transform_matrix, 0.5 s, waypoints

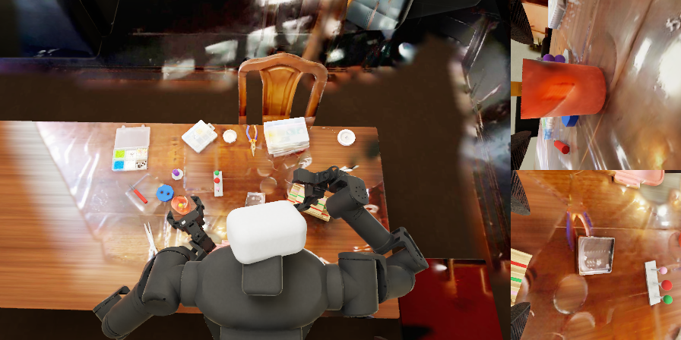R 341 -119 138, 2 52 -85, 100 -5 0, 92. L 316 335 80, 68 52 -52, -61 79 -1, 92. Camera -5 8 1345, 35 1 -94, 2 -100 -1
right matrix: 0.047 0.999 0.025 0.341 0.853 -0.053 0.520 -0.119 0.520 -0.004 -0.854 0.138; gripper: 0.092
left matrix: -0.409 -0.610 0.678 0.316 -0.325 0.792 0.517 0.335 -0.853 -0.009 -0.522 0.080; gripper: 0.092

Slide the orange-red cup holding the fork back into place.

right matrix: 0.048 0.999 0.027 0.341 0.853 -0.055 0.519 -0.119 0.519 -0.002 -0.854 0.139
left matrix: -0.412 -0.611 0.676 0.294 -0.323 0.792 0.518 0.319 -0.852 -0.005 -0.524 0.096
